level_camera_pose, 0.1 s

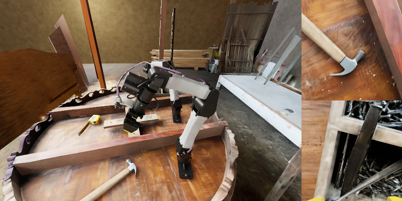R -21 522 1220, -15 99 -4, -20 0 98, 41. L -90 358 452, -47 88 3, 9 1 100, 94. Camera 663, 0 48 88, 100 0 0
R495631555485599496480500598041 L477589363453588503509501600094

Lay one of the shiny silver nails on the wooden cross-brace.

R478634538488599493458502591037
